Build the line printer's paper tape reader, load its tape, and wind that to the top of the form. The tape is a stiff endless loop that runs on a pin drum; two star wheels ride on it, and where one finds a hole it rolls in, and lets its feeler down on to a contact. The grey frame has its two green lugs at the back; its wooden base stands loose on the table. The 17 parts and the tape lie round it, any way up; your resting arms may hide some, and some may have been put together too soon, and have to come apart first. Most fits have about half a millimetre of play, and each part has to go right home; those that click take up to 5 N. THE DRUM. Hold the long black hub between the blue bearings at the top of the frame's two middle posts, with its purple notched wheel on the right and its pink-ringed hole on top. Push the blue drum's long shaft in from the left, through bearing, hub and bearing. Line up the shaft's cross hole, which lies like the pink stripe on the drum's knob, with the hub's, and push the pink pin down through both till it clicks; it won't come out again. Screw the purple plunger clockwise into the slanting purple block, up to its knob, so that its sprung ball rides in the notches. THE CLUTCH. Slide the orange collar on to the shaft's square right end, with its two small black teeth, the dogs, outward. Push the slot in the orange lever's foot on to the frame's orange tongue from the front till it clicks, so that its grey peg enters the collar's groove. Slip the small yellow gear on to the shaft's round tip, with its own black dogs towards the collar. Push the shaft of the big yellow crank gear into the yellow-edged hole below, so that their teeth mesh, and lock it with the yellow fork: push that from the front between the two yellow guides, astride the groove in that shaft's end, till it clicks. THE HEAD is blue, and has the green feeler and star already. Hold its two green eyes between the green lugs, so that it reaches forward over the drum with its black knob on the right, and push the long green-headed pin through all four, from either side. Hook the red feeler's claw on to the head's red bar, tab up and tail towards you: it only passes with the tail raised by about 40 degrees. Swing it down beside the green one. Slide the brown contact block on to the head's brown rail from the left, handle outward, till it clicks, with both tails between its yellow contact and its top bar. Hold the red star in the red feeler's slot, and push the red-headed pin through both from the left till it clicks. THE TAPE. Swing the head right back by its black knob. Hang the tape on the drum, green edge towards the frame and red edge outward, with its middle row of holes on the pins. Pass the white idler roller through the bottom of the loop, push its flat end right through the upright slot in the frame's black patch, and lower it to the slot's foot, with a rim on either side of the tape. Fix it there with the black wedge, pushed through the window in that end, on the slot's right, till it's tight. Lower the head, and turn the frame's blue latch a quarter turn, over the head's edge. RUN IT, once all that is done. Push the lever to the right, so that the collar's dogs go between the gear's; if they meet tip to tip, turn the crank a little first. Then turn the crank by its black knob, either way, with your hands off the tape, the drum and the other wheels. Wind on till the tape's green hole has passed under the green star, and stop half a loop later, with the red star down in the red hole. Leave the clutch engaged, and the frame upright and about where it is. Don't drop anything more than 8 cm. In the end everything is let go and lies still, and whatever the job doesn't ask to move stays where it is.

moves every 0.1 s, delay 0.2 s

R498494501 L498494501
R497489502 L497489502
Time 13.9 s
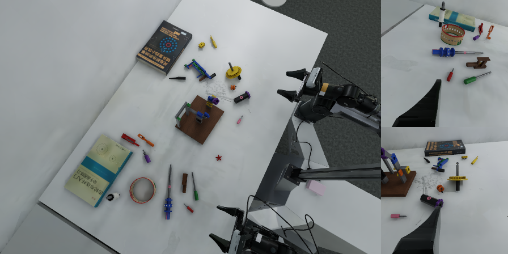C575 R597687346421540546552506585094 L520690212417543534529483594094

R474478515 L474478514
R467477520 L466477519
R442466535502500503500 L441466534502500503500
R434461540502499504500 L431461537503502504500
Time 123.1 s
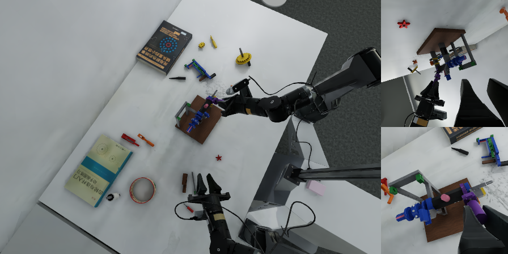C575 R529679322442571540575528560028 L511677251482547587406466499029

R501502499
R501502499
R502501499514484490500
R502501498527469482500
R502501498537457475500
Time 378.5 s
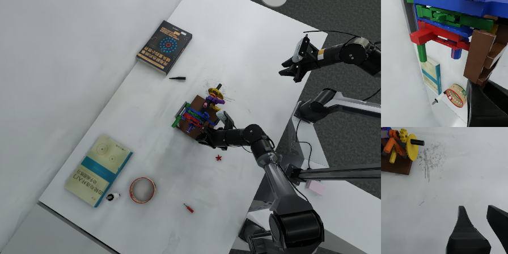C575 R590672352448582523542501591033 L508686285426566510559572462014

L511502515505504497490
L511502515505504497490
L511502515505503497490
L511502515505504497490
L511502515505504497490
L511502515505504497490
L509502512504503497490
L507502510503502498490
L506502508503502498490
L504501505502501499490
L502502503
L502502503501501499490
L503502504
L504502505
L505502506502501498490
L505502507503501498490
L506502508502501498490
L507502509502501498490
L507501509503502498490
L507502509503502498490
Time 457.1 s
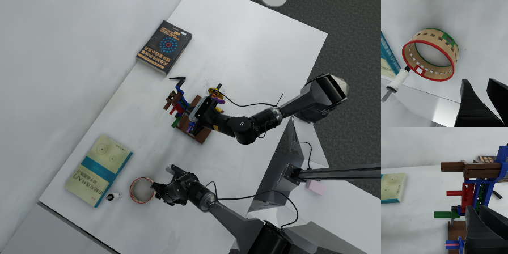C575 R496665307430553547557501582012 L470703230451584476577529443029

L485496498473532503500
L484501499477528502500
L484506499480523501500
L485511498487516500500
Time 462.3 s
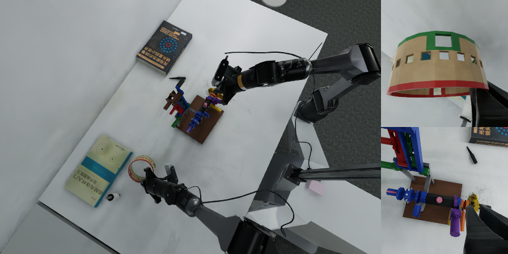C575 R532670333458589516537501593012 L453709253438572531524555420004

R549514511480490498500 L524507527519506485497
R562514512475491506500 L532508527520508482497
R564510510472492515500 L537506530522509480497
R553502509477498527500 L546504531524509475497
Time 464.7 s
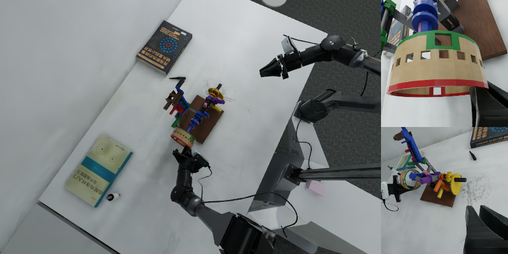C575 R568670347415553491519546587012 L498708282507556583562563452004

L501498501
L501497501
L501498501
L501498500
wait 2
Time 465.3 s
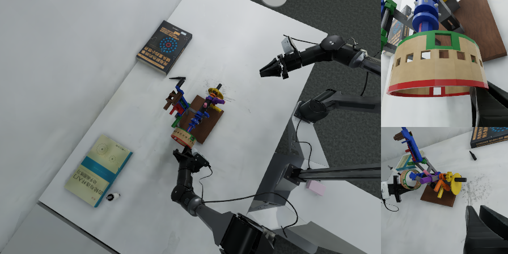C575 R568670347415553490519546587012 L498708282507555583563562453004

hold
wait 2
L505500507
L510499514
L514499520
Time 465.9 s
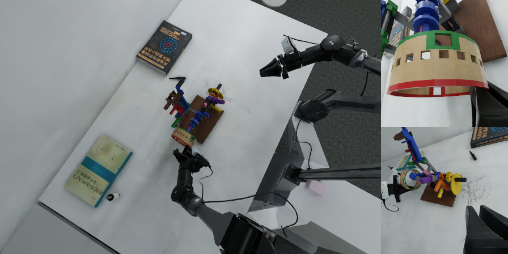C575 R568670347415553490519546587012 L498708282508555583563562453004

L514500521500500500497
L513501521
L511502519
L506503514
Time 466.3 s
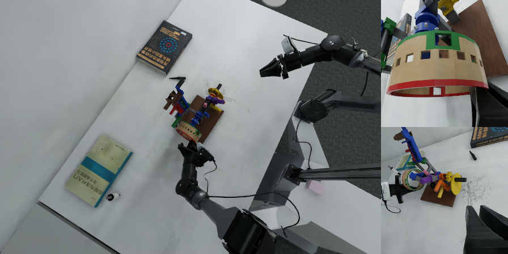C575 R568670347415553490519546587012 L505707290510553584562563453004

L504503511
L503503510
L502503510
L502503509
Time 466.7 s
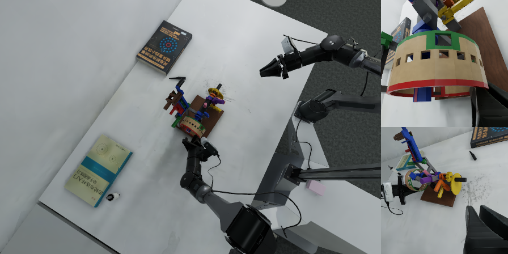C575 R568670347415553490519546587012 L508707294510554584562562453004

L500502507
L499502507
L499502508
L500502509
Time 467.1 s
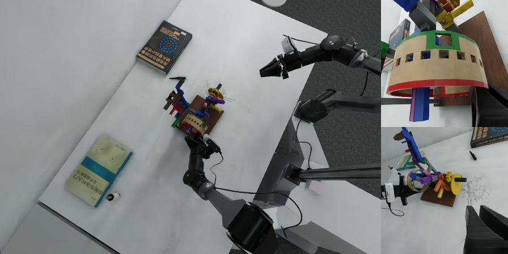C575 R568670347415553490519546587012 L510707296510554584562562453004

L498502507
L496503504
L495503502
L495503501
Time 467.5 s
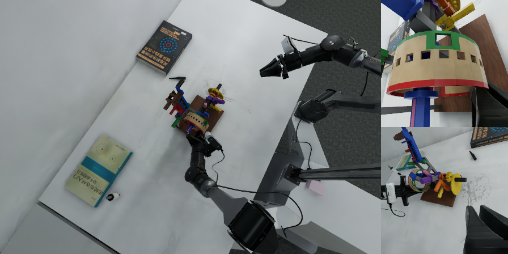C575 R568670347415553490519546587012 L511707298510554584562563453004

L495504501
L495504501
L496503501
L498503501
hold
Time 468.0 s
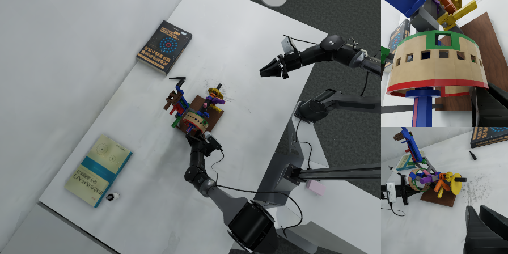C575 R568670347415553490519546587012 L510707298508554583562563453004

hold
hold
hold
hold
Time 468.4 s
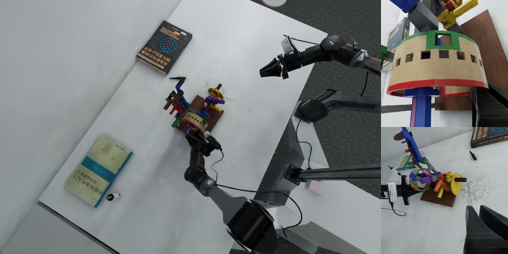C575 R568670347415553490519546587012 L510708298508555583562562453004

L500501500
L500503500
L500504500
L500504500
L500504500
L500504500
L500504499
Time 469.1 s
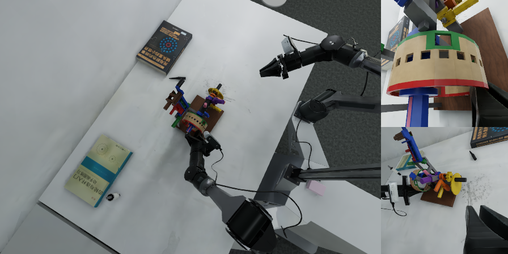C575 R568670347415553490519546587012 L510709298508555583563562453004

L501503499
hold
L501502499
L502502499
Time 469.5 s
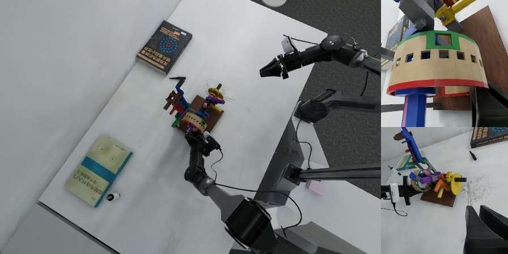C575 R568670347415553490519546587012 L509709299508555583562563453004

L502502499
L502502499
L501501499
L501501499
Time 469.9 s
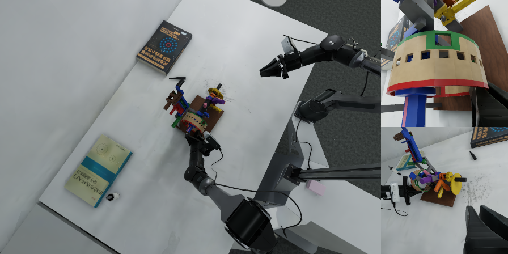C575 R568670347415553490519546587012 L509710299508554584562563453004

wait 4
L501501499500500499517
L500501499500500499517
L501501499500500500512
L500499500
hold
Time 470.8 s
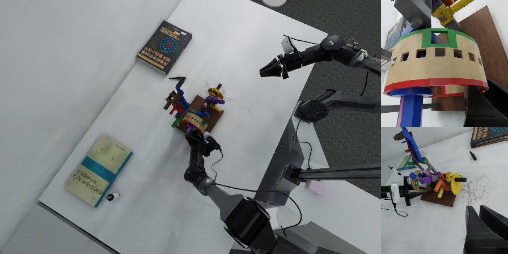C575 R568670347415553490519546587012 L510710298509555583563562453020

L499497501
L499495498
L498492494
L498489489
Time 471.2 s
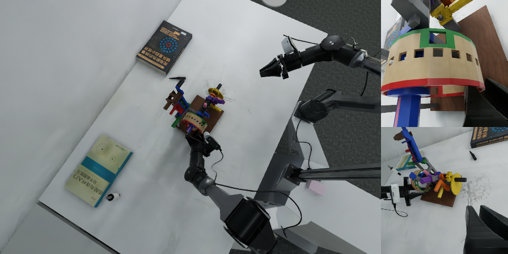C575 R568670347415553490519546587012 L510711298509555583563562453020

L498486484
L498485481
L498484480
L497484479
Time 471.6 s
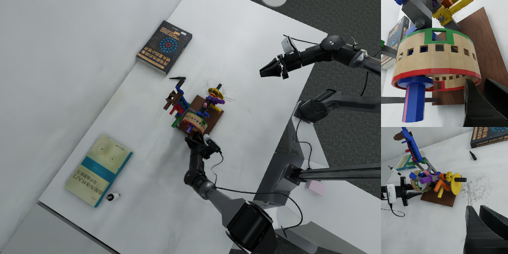C575 R568670347415553490519546587012 L509707293508554583562562453020

L495484479500499500500
L482484479502491496500
L469484479504484492500
L452484478507476488500
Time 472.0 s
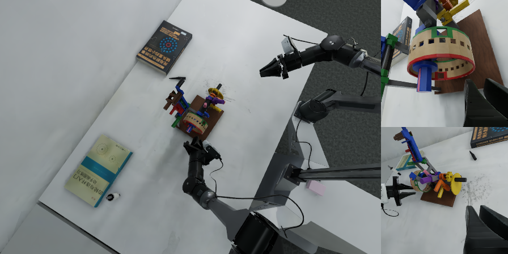C575 R568670347415553490519546587012 L507703287507554584564562455020

L441483477510470486500
L433483473512466484507
L429484469514464484507
L428486464515463484507
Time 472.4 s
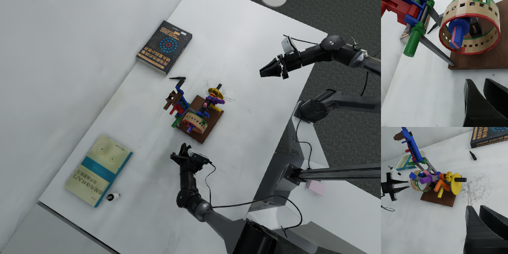C575 R568670347415553490519546587012 L491698280488547587581555481022

L429487460515464485500
L431488455516465486500
L433489451517466487500
L437490446517466488506
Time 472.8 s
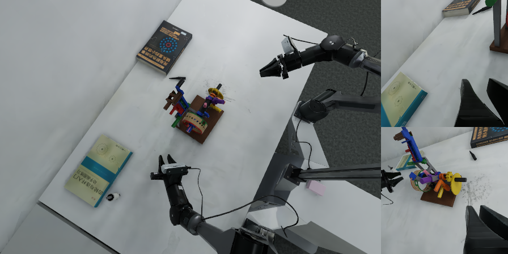C575 R568670347415553490519546587012 L469695267461539583589540523029

L440490443518467489506
L445491442518468490505
L448493440517470492500
L455494445516473493500
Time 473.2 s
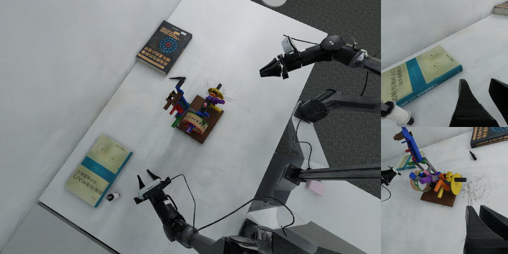C575 R568670347415553490519546587012 L449694249437532570577521560035

L460495449514476495500
L465497459512480496500
L467499466510483497500
L472501481507489498500
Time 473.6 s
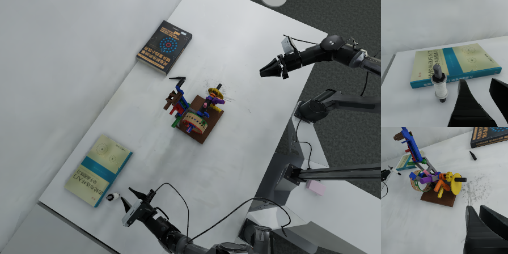C575 R568670347415553490519546587012 L435693232420527554557504582036

L476503493504493498500
L485502498501496499500
L491501499
L496500500
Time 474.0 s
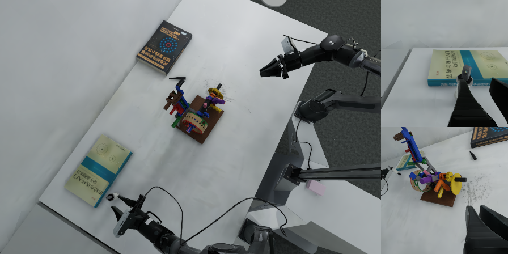C575 R568670347415553490519546587012 L429694229416526549550499587036

L497499501
L497499501
L497500501
L498500501
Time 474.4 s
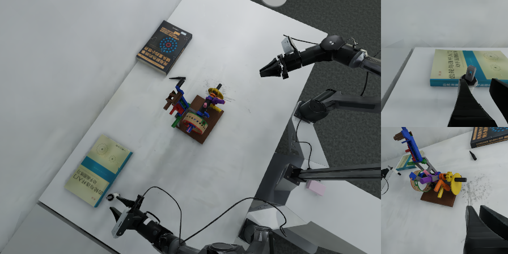C575 R568670347415553490519546587012 L428694229416526548550499587036

hold
hold
hold
hold
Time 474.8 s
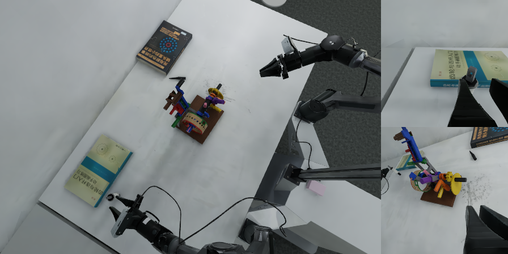C575 R568670347415553490519546587012 L428694229416526548549499587036

L499504500498503497514
L498508500496506495514
L498513500494508492508
L499516499493510491500
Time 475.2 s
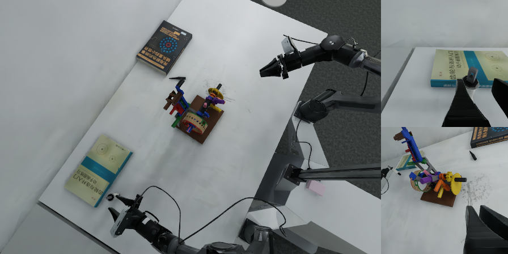C575 R568670347415553490519546587012 L427695230419529550552500585049

L500518497493510490500
L500518496493510489500
L500518496492509489500
L500518496492509489500
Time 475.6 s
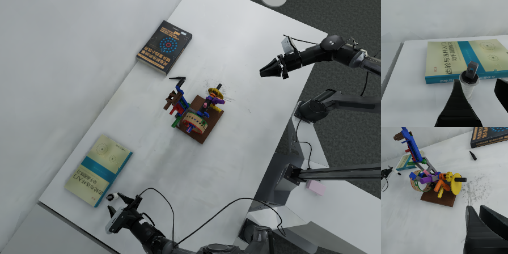C575 R568670347415553490519546587012 L427699230428540556562500579050

L495517501494506492500
L492515504497503495500
L493512503
L493510505
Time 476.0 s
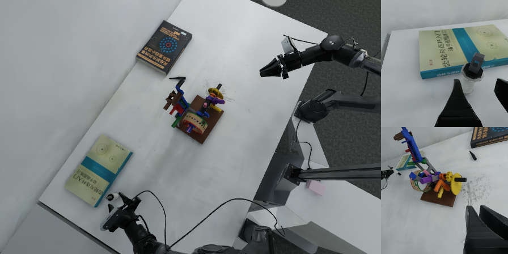C575 R568670347415553490519546587012 L425704231435548558567500575050

L493508507
L493507507
L494506505
L496504503
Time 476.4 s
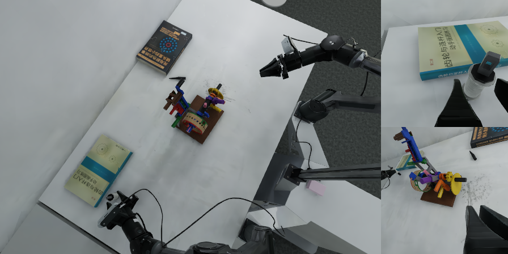C575 R568670347415553490519546587012 L422706233435549559567500574050

L496504503
L495505504
L495505504
L497504503
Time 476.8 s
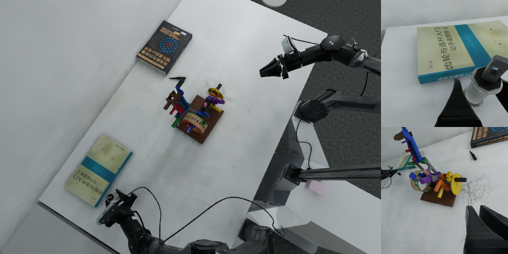C575 R568670347415553490519546587012 L421707234435549558567500574050

L499502501
L500501500500500500463
L500501499500500500463
L501501499500500500476
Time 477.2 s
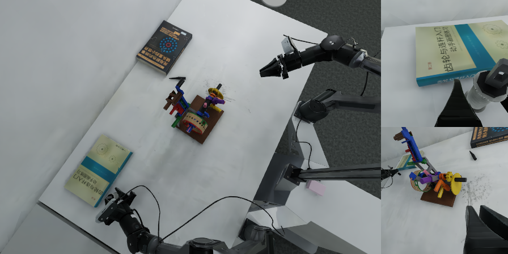C575 R568670347415553490519546587012 L420708235435549558567500574030

L501500499500500500490
L501501499500500500490
L501501499500500500490
hold
hold
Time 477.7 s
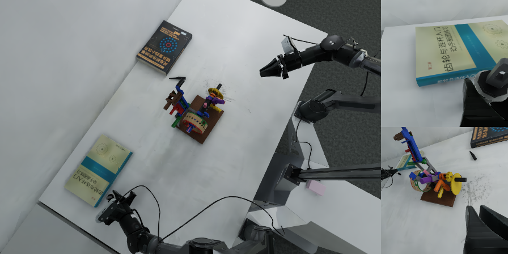C575 R568670347415553490519546587012 L420708235435549558567500574023

hold
hold
R498500494495500498500 L500491499
R496500488491499497500 L500481499
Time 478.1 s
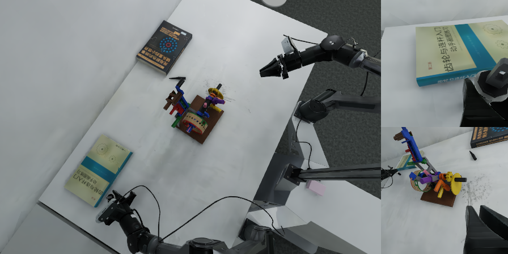C575 R568670347415553490519546587012 L420708235435549558567500574023

R493499479484498494500 L502467502
R491498473480496492500 L502455504500502501490
R491498464475496487500 L514451519498509504490
R492499457471496483500 L525453533496515506490
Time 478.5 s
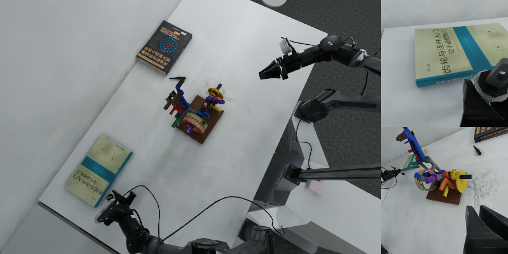C575 R566670342418554482520557580012 L421702235436549559567498574023

R494499451468498477505 L542461550495522508490
R497500448468499473505 L553469560495527509490
R501501448471501469500 L561476561494530508490
R504503449473502466500 L565479558493531508490
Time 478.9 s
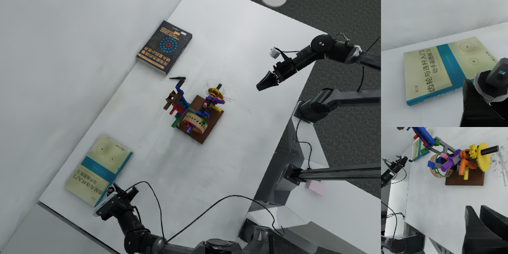C575 R563670325434561456536577553016 L433689250447548570582507557023

R506504453479503466500 L568480553495531511490
R507505456483504466500 L571481550498530513490
R504509462489504472500 L573482546499530515490
R502512466492504477500 L574482543500530514490
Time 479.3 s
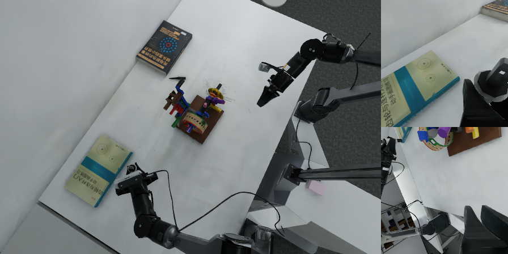C575 R565672309457569441565569533016 L455684267468547582595519526023

R498514476496503486500 L576481539502530514490
R494513484500503493500 L578482536503530514490
R493509494 L580484533504530515490
R495505498 L581485531505530516490
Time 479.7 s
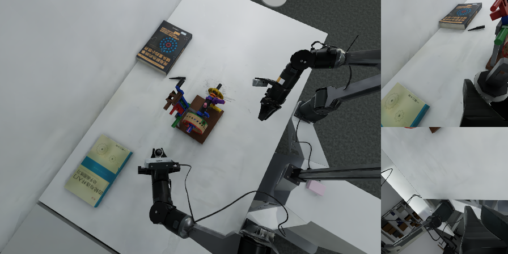C575 R565676300468571437576558527016 L479679279490543590594533494023

R497503501 L578487527507529516490
R498503502 L575488524508528516490
R498503502 L571491521509526516490
R498503502 L569492520510525516490
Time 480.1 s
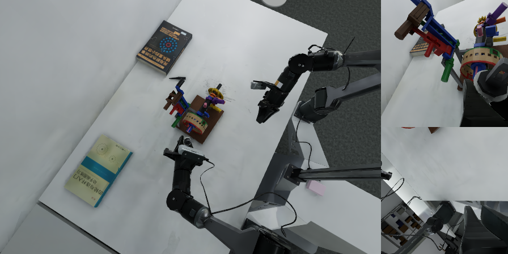C575 R565676300468571438577558527016 L504677287513538592581550468023

R499502502 L569496522512524518490
L570499523513524519490
L569506525515522522490
L568511527515521523490
